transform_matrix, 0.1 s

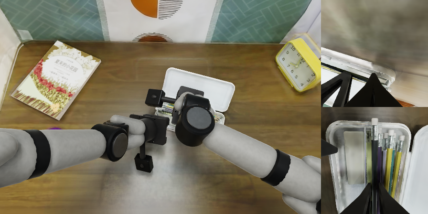R 460 58 27, 18 6 -98, 96 -24 16, 10. L 428 122 27, 44 -40 -80, 26 91 -32, 0. Camera 201 138 664, 40 -2 -92, 0 -100 3
right matrix: 0.226 0.957 0.182 0.460 0.969 -0.240 0.055 0.058 0.096 0.164 -0.982 0.027; gripper: 0.010
left matrix: -0.858 0.258 0.443 0.428 0.067 0.913 -0.402 0.122 -0.509 -0.316 -0.801 0.027; gripper: 0.000

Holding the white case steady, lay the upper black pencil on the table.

right matrix: 0.227 0.957 0.181 0.460 0.969 -0.241 0.055 0.057 0.096 0.163 -0.982 0.027; gripper: 0.002
left matrix: -0.863 0.251 0.438 0.427 0.067 0.917 -0.394 0.123 -0.501 -0.311 -0.808 0.025
